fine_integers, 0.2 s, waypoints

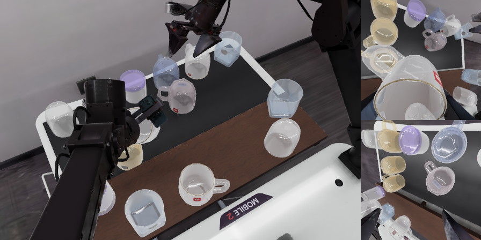R 423 -66 209, -2 51 -86, 9 -86 -51, 87. L 278 133 217, 47 -43 -78, -4 -89 46, 78. Camera -78 235 785, 48 -28 -83, -50 -87 0
42292,-6632,20878,-26057,-1224,-58,8685,27776,13317,21673,25813,1099,6531,7751

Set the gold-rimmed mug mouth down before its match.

41992,-6386,23378,-24265,-118,620,8777,29787,12171,24335,23626,-294,8207,3658
